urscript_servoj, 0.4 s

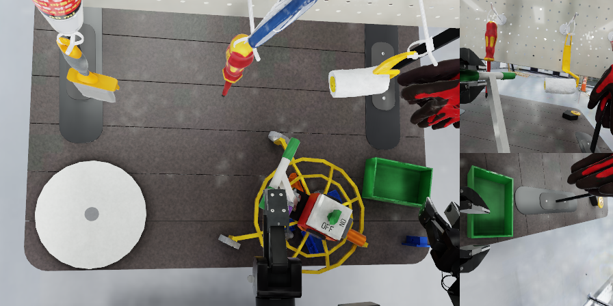R joints 4 -53 29 -107 -73 19 -43, 440 -318 92, 70 -11 -71, -15 -99 0, 42. L joints -23 22 -81 -116 -36 83 22, 456 35 250, 100 -3 -8, -8 -17 -98, 14. Camera 446 212 856, 12 -19 -98, -1 -98 19
servoj([0.0703, -0.9251, 0.5104, -1.8680, -1.2679, 0.3395, -0.7427]) # right
rq_move(154) # right
servoj([-0.4095, 0.3813, -1.4119, -2.0181, -0.6247, 1.4430, 0.3796]) # left
rq_move(221) # left

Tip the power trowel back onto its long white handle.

servoj([-0.2441, 0.5266, -1.0792, -2.1114, -0.4394, 1.1504, 0.3628]) # left
rq_move(255) # left
